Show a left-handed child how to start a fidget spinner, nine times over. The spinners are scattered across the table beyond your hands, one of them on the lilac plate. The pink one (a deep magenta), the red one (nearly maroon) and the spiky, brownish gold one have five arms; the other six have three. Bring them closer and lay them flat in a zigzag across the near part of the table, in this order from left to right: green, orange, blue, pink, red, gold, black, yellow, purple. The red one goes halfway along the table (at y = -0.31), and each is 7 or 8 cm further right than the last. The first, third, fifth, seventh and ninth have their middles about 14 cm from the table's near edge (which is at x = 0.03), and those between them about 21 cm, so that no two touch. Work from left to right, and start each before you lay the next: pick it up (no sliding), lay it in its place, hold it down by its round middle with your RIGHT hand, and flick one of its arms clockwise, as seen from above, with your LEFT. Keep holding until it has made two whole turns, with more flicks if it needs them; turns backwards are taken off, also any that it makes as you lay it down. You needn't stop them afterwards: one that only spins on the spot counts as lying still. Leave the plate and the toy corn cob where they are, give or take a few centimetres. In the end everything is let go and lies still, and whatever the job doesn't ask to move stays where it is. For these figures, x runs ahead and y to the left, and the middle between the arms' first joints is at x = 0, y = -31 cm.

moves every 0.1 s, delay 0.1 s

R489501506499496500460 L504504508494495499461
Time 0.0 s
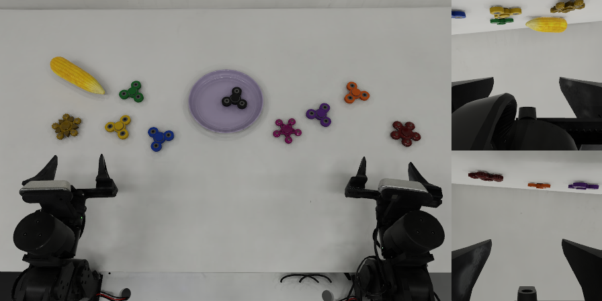C566 R590654313517515597402510516088 L426647313493513599400492494088

R477502512498492501460 L509508515488490498461
R454501515497485502460 L513510529481479494475
R437500516496481502460 L515510539477471490494
R423498510496478502460 L519516546474465485500
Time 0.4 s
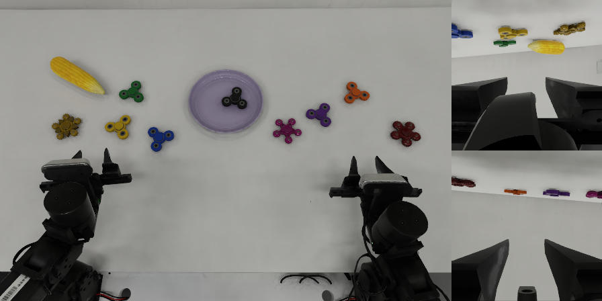C566 R576658317500523597401510498036 L432652320481537591402492483050

R418491506498478503472 L520522545472463482500
R415491499497478504491 L519528540471464479500
R415493494496478504500 L517529534472465479500
R416495489496478503500 L511525522478473483500
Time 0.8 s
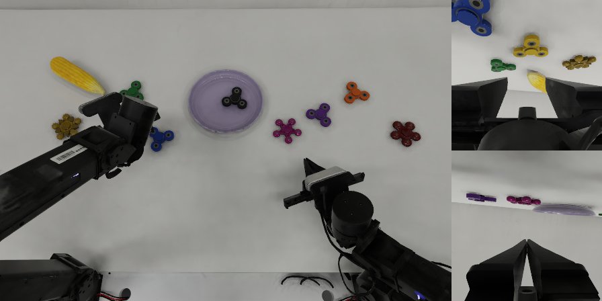C566 R544660316468532589407509464000 L442658340462571559417500445050

R418496485495477502500 L507522511484481488500
R421497482495477501500 L502513501491490495500
R422498480494475500500 L499507498496496499500
R426500479494475499500 L497503497
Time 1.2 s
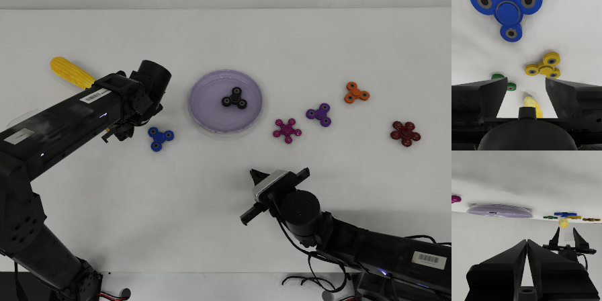C566 R514661309444539573423507437000 L445664345463585538430502428050

R429500478494474498500 L498502499
R433503478494474496500 L497502499
R435504478495473495500 L497502499
R439504479496474495500 L498502499
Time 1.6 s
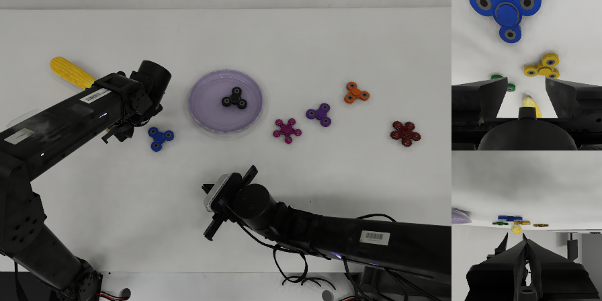C566 R487663300426547548447503415000 L445664345463585537431501428050

R443504480496475495500 L498501499
R457503485497481496500
R470502490498486496500
R484501495499493498500
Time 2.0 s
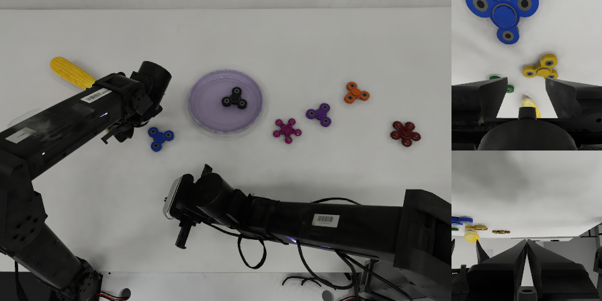C566 R469665293419554524473501404000 L444665344462585536431500428050

R492500498500497500500
R496500500
R496499501
R496498501
R496499501
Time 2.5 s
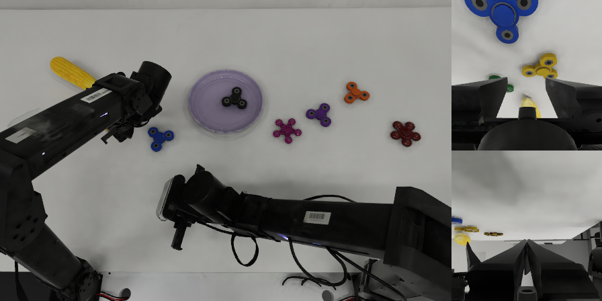C566 R467665292419555520476501403000 L444665344462585536431500428050

R497498501
R498498501
R498498500
hold
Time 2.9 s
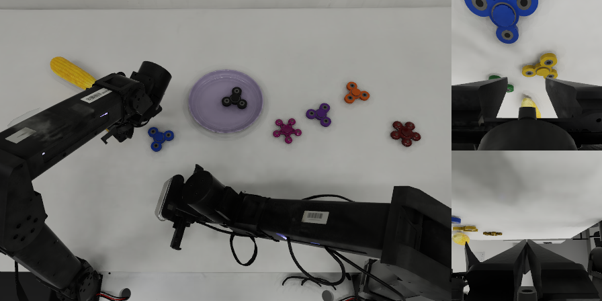C566 R466665292419555520477501403000 L444665344462585536431500428050

hold
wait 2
L499500510499500499500
L499501519
L498504534497500496500
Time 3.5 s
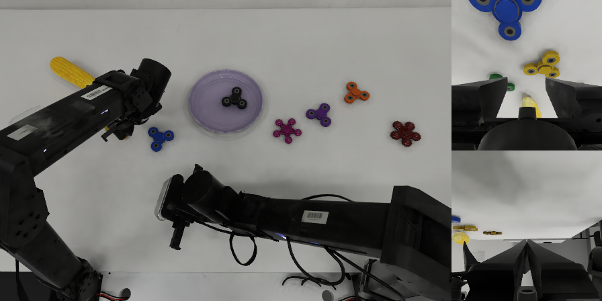C566 R466665292418554520477501403000 L444664347462585536431500427050

L498507544494501494500
L497511545494501494500
L498515539494502495500
L501518522495502497500
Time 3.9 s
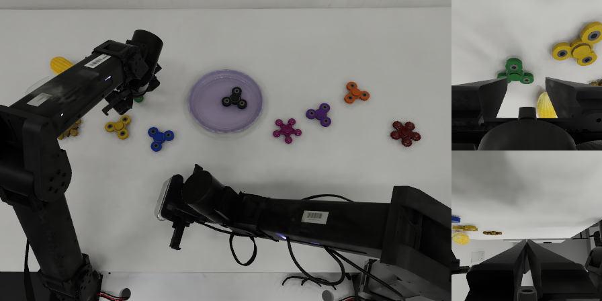C566 R466665292418554520477501403000 L442667364466588532432500426050

L503519508497502498500
L503512500
L503505501
L503503500
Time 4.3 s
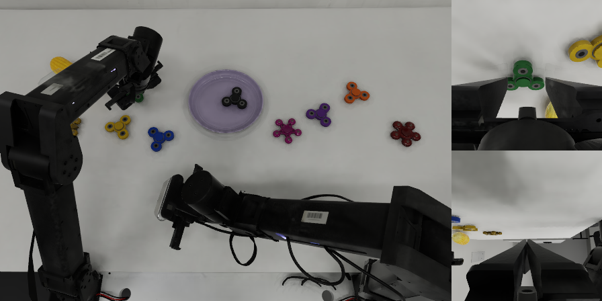C566 R466665292418554520477501403000 L441671368467590529432499427050

L503503500
L503503500
L503503500
L502502499
L501502499
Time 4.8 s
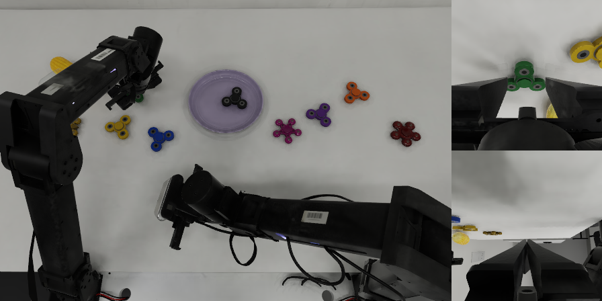C566 R466665292418554520477501403000 L442672368468590530431500427050

hold
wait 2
L500501500
L500503500
L500504500
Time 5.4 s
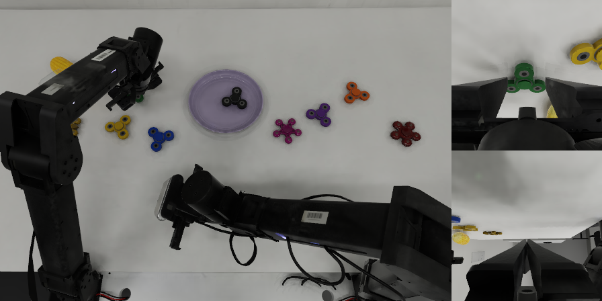C566 R466665292418554520477501403000 L442672368469590529431500427050

L500504500
L500504500
L500504501
L500505500
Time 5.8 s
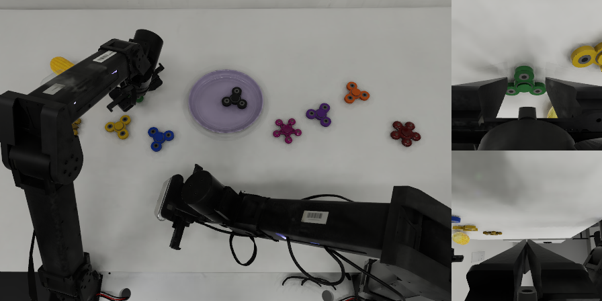C566 R466665292418554520477501403000 L442674368469590529431500427050

L500505500
L500504500
L500504501
L500504500
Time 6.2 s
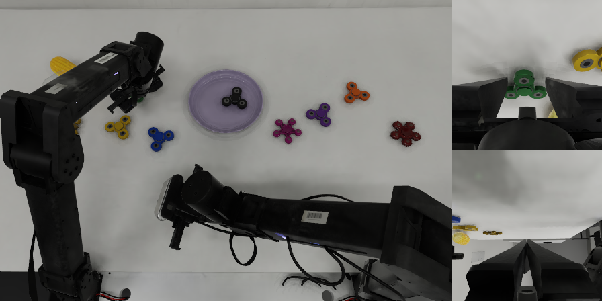C566 R466665292418554520477501403000 L442675368469590530431500427050

L500505500
L500507499
L500500500500500500500
L500500500
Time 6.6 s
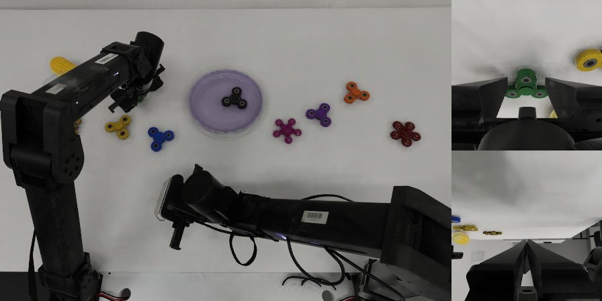C566 R466665292418554520477501403000 L442675368468590531431501427050

hold
hold
L500500497
L500499496498500500500
L500499496
L500499497
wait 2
